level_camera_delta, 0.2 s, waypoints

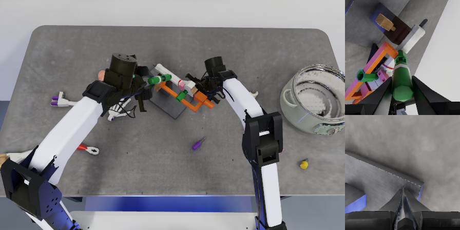R 97 904 524, -44 86 25, 75 51 -43, 0. L -50 696 449, 46 67 57, -16 -58 80, 23. Camera 928, 2 90 43, 100 -2 0

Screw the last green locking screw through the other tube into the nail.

R501504498498500499500 L505505505491487488477
